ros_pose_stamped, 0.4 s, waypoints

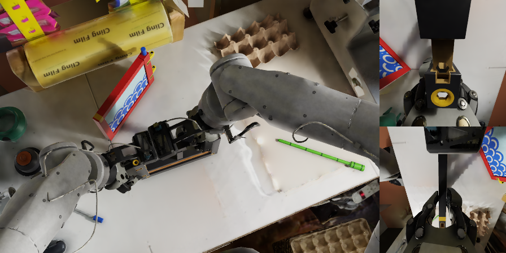R 429 -92 174, 0 38 -92, 100 -3 -1, 19. L 435 47 69, 0 -47 -88, -100 2 -1, 19. Camera 200 2 1063, 28 -12 -95, -39 -92 0
right_pose: {position: {x: 0.4290, y: -0.0917, z: 0.1740}, orientation: {x: -0.705, y: -0.682, z: -0.135, w: 0.141}}
right_gripper: {position: 0.0188}
left_pose: {position: {x: 0.4345, y: 0.0470, z: 0.0694}, orientation: {x: 0.677, y: -0.695, z: 0.172, w: 0.170}}
left_gripper: {position: 0.0189}

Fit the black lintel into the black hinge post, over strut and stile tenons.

right_pose: {position: {x: 0.4275, y: -0.0850, z: 0.1718}, orientation: {x: -0.704, y: -0.678, z: -0.149, w: 0.149}}
right_gripper: {position: 0.0050}
left_pose: {position: {x: 0.4347, y: 0.0474, z: 0.0693}, orientation: {x: 0.677, y: -0.695, z: 0.172, w: 0.170}}
left_gripper: {position: 0.0043}
